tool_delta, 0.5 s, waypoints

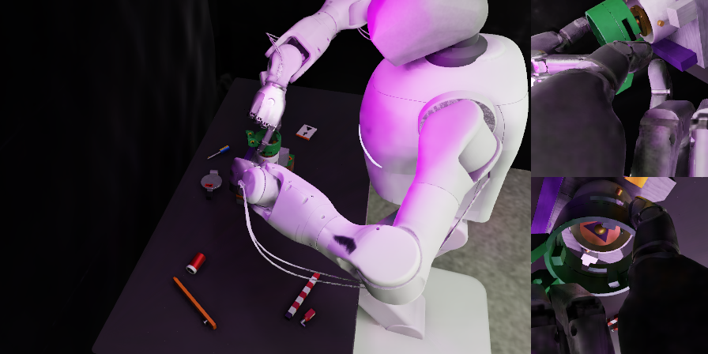R -3 793 910, -21 97 14, 54 0 84, 73, tips -60 -51 202, -58 -141 201, -28 -77 98, -6 -78 91, 12 -85 82. L -17 796 804, 39 56 73, -90 39 19, 5, tips -42 90 191, -42 101 190, -26 79 99, -6 81 93, 13 87 83. Camera 994, 0 72 69, 100 0 0

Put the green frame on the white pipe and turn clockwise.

R496499511500499502458t500500500 L500500500500500500499t500499500i500500500
